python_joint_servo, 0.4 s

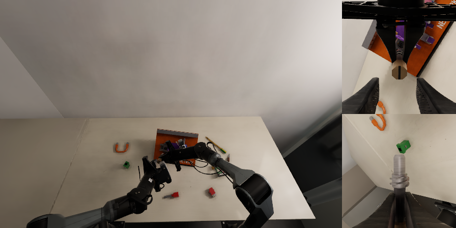R joints 34 104 -69 76 45 21, 305 61 189, 9 85 -52, -61 -37 -70, 12. L joints -66 71 -45 58 47 -26, 244 85 231, 79 -19 -58, -60 -38 -70, 43. Camera -52 34 926, 67 -2 -74, -1 -100 2
right.servo_j([0.593, 1.821, -1.198, 1.324, 0.782, 0.358])
right.gripper.move(0.012)
left.servo_j([-1.146, 1.233, -0.777, 1.017, 0.819, -0.459])
left.gripper.move(0.043)

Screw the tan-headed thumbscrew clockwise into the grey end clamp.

right.gripper.move(0.000)
left.servo_j([-1.083, 1.289, -0.767, 1.073, 0.725, -0.497])
